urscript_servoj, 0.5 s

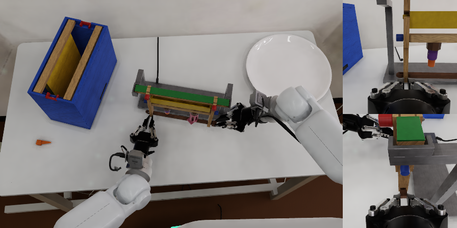R joints -22 47 -24 71 17 -16 -55, 524 -135 57, 14 61 -78, 98 -22 0, 15. L joints 46 -60 31 -86 -40 -6 -35, 555 87 48, 92 -19 -34, -20 -98 1, 10. Camera 108 26 1081, 40 -1 -91, -2 -100 0
servoj([-0.3880, 0.8217, -0.4255, 1.2462, 0.2936, -0.2872, -0.9574]) # right
rq_move(211) # right
servoj([0.8097, -1.0482, 0.5374, -1.4984, -0.6945, -0.0999, -0.6063]) # left
rq_move(227) # left

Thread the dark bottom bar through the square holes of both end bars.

servoj([-0.3858, 0.8289, -0.4283, 1.2501, 0.2899, -0.2963, -0.9495]) # right
rq_move(255) # right
rq_move(189) # left
